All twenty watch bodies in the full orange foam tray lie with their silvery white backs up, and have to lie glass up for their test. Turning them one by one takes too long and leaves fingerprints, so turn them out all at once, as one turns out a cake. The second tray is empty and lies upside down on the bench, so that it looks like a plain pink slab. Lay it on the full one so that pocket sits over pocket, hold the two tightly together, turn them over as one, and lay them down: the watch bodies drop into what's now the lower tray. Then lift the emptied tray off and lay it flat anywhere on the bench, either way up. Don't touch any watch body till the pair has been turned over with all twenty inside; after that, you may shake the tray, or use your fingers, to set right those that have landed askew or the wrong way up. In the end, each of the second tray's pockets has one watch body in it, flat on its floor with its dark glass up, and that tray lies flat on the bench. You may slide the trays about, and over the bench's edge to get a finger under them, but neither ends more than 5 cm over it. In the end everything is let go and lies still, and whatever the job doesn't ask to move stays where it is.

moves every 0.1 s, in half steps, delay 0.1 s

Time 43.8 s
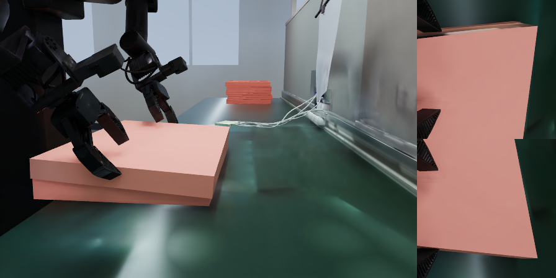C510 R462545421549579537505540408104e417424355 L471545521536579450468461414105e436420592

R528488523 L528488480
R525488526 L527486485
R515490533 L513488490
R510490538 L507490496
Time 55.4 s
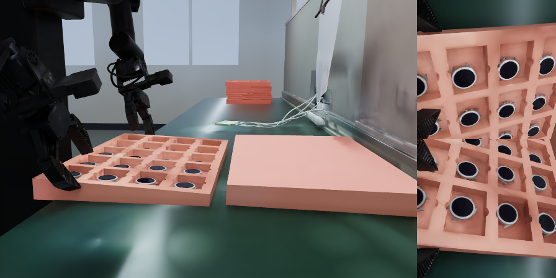C510 R440553428531585542504543410104e406424360 L450553524522585453476458413105e422420588

R537488517504498496500 L523488472493498499500
R534486506506498494500 L523488483493498499500
R531486497506500494500 L523486494494498497500
R517480477 L521480516
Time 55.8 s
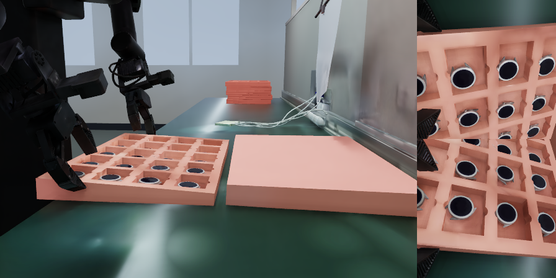C510 R443553427531585543505544410104e408423359 L452553523522585452477457413105e422420588

R506478460 L514478537
R507452451 L514452545
R511424458 L515424538
R516404465 L515404530e559408551
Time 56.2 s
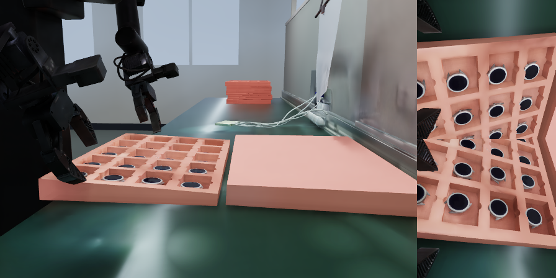C510 R445545421532584544505545411104e411416353 L457545529524584451478456413104e427413593

R514400466 L510402530e586404547
R509420475 L500420523
R506440480 L489442517499506504500
R501470490 L484472507499504504500
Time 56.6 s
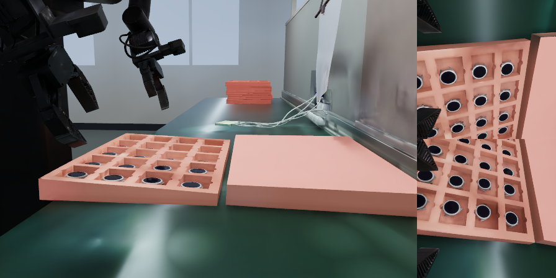C510 R449528415532584544506545411104e420402344 L462527535526583451478456413104e442398601

R499490496 L484494501501504504500
L492500500
hold
hold
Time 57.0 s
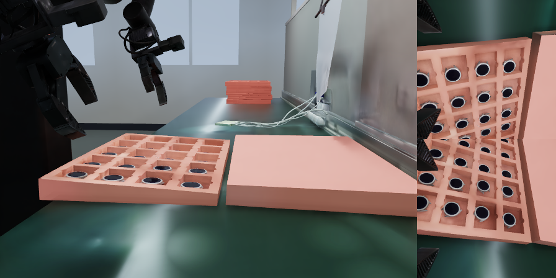C510 R449525414532584545506545411104e422399343 L460525535523584451477455414104e449395602

hold
hold
hold
hold
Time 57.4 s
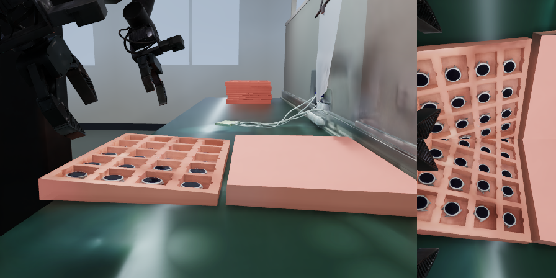C510 R449525414532584544506545411104e422399343 L460525535523584451477455414104e450395602

hold
hold
hold
hold
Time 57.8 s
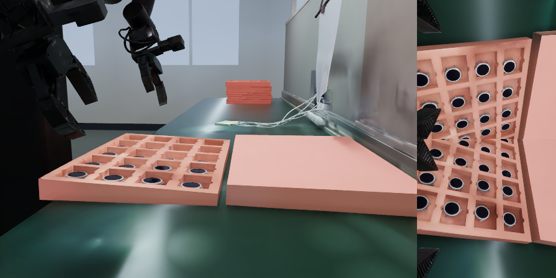C510 R449525414532584544506545411104e422399343 L460525535523584451477455414104e450395602

hold
hold
hold
hold
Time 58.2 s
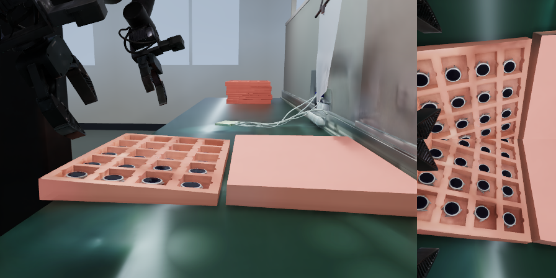C510 R449525414532584544506545411104e422399343 L460525535523584451477455414104e450395602

done
